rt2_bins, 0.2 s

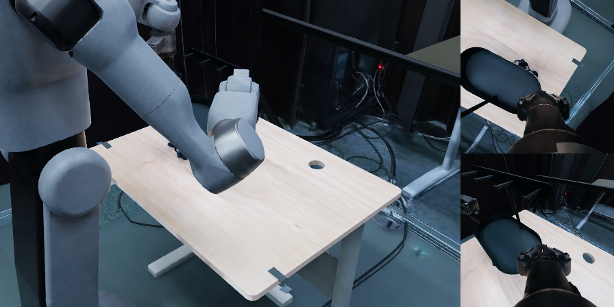R 583 27 121, 54 48 -69, 66 -75 0, 5. L 489 286 122, 0 -1 -100, -50 87 0, 2. Camera -279 -893 816, 56 64 -53, 75 -66 0

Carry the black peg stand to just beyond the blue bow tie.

0 139 135 122 127 128 128 255 140 136 121 127 129 127 255
